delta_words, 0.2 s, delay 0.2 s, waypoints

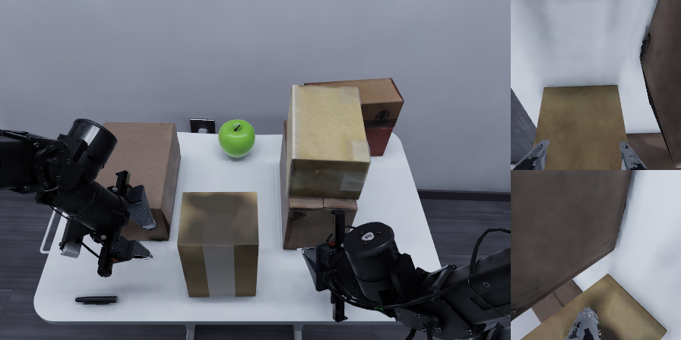R 101 612 343, -46 60 66, 5 75 -66, 0. L -159 592 350, 45 89 7, -2 -7 100, 44. Camera 698, 2 76 65, 100 -2 0

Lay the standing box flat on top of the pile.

R left 20 up 16 away 10 tipaway 9 cw 1 tipleft 2 L left 1 away 1 tipaway 1 open 1
